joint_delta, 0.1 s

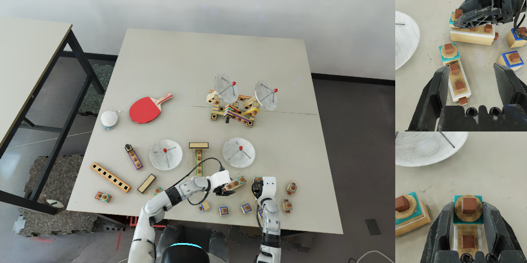R joints -13 -39 -7 5 33 38 13, 364 -279 57, 86 8 -50, 8 -100 -2, 31. L joints -73 13 -69 34 -62 21 -24, 323 -151 100, 16 -86 -48, -97 -23 8, 51. Camera 65 -12 1050, 47 2 -88, 6 -100 1

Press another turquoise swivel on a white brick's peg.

R501501502507497491506469 L500500500500500500500501
